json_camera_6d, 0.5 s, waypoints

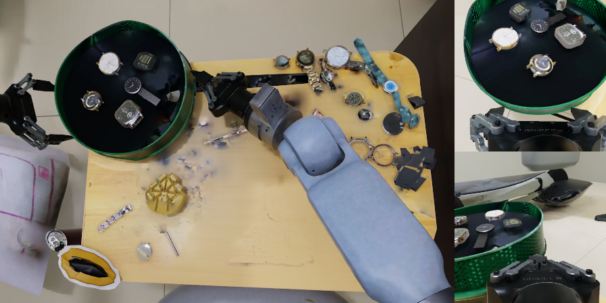R -67 -157 702, -67 -51 54, 65 -75 10, 0. L -320 -77 719, 57 -2 82, 32 92 -21, 103. Camera 694, -8 -18 -98
{"right": {"position": [-0.067, -0.157, 0.702], "rotation": [-0.350, -0.419, -0.838, 0.650, -0.753, 0.105], "gripper": 0.000}, "left": {"position": [-0.320, -0.077, 0.719], "rotation": [0.758, -0.384, -0.528, 0.325, 0.923, -0.205], "gripper": 0.103}}

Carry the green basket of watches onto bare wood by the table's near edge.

{"right": {"position": [-0.085, -0.145, 0.662], "rotation": [-0.338, -0.407, -0.849, 0.627, -0.770, 0.120], "gripper": 0.000}, "left": {"position": [-0.297, -0.089, 0.679], "rotation": [0.743, -0.357, -0.566, 0.300, 0.934, -0.195], "gripper": 0.103}}
